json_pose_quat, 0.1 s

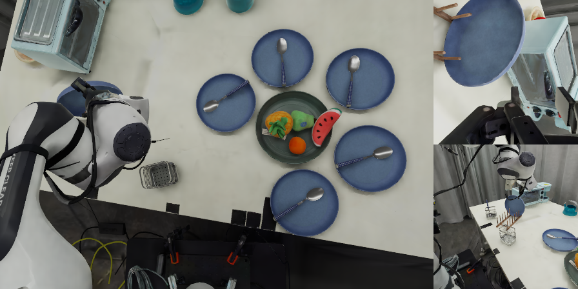R 653 224 311, 50 64 -58, 47 37 80, 41. Camera 421 -205 926, 13 15 -98, -2 -99 -15
{"arm": {"position": [0.653, 0.224, 0.311], "rotation": [0.115, 0.347, 0.819, 0.442], "gripper": 0.041}}

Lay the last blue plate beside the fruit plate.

{"arm": {"position": [0.636, 0.253, 0.294], "rotation": [0.160, 0.312, 0.809, 0.472], "gripper": 0.040}}
